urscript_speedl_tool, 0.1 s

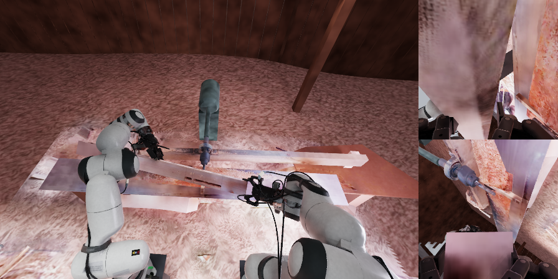R 183 943 457, -79 37 49, -18 62 -76, 77. L -267 967 617, 51 43 -75, 20 78 59, 50. Camera 1150, 1 77 63, 100 -1 0

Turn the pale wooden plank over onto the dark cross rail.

speedl(in_tool([-0.014, -0.014, 0.042, 0.40, -0.72, -1.05]), a=5) # right
rq_move(115) # right
speedl(in_tool([0.023, -0.046, -0.047, -1.02, -0.01, 0.68]), a=5) # left
rq_move(191) # left
